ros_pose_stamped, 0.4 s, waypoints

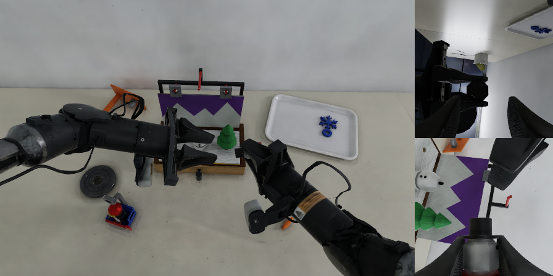R 355 -90 216, 81 56 -18, 9 18 98, 27. L 355 -9 223, 9 -93 -36, 99 13 -9, 42. Camera 91 -20 628, 58 2 -81, 4 -100 0
right_pose: {position: {x: 0.3550, y: -0.0901, z: 0.2163}, orientation: {x: 0.322, y: 0.696, z: 0.554, w: 0.323}}
right_gripper: {position: 0.0272}
left_pose: {position: {x: 0.3547, y: -0.0090, z: 0.2232}, orientation: {x: 0.524, y: 0.636, z: -0.402, w: 0.400}}
left_gripper: {position: 0.0423}

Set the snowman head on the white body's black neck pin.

right_pose: {position: {x: 0.3552, y: -0.0901, z: 0.2161}, orientation: {x: 0.322, y: 0.696, z: 0.554, w: 0.323}}
right_gripper: {position: 0.0215}
left_pose: {position: {x: 0.3521, y: -0.0145, z: 0.2271}, orientation: {x: 0.523, y: 0.630, z: -0.414, w: 0.398}}
left_gripper: {position: 0.0417}
